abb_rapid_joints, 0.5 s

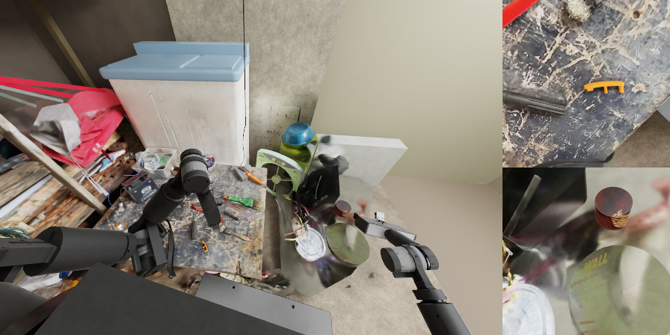R joints 112 -90 74 77 -9 -52 -157, 628 -392 73, 75 1 -66, -3 -100 -4, 86. L joints -114 -97 134 -112 -15 133 -8, 420 248 163, 1 0 -100, -72 -69 -1, 86. Torso joints 308. Base. Head 15 44. Camera 147 19 746, 69 18 -70, 25 -97 0
T_ROB_R: MoveAbsJ [112.0,-90.3,73.5,76.9,-9.2,-51.8,-156.8], vmax, fine, tool0;
T_ROB_R: g_MoveTo 86.0;
T_ROB_L: MoveAbsJ [-113.6,-97.4,134.5,-112.5,-15.2,133.3,-7.9], vmax, fine, tool0;
T_ROB_L: g_MoveTo 86.0;
Set_torso [308.0];
Set_base [0.0,0.0,0.0];
Set_head [14.9,43.7];

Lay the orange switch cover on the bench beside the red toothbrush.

T_ROB_L: MoveAbsJ [-112.4,-96.9,134.7,-113.6,-15.0,133.1,-7.9], vmax, fine, tool0;
T_ROB_L: g_MoveTo 69.0;
Set_base [0.1,0.0,0.0];
Set_head [15.8,43.8];
